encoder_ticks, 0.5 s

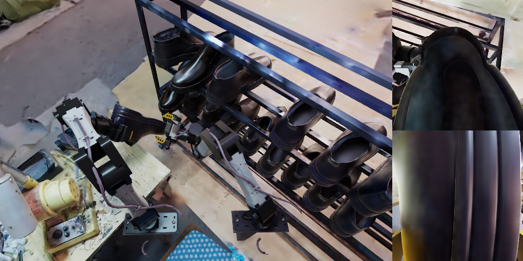R joints 35 148 71 82 -34 -27, 414 191 52, 37 93 7, 80 -35 48, 93. L joints 37 102 90 -82 38 -113, 315 318 185, 33 -51 -79, 54 79 -28, 79. Camera -159 30 934, 53 0 -85, -2 -100 -1
2447,3734,2854,2980,1665,1745,93,2466,3206,3076,1118,2479,767,79

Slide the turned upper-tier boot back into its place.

2444,3653,2729,2985,1657,1729,94,2466,3205,3080,1117,2531,760,37
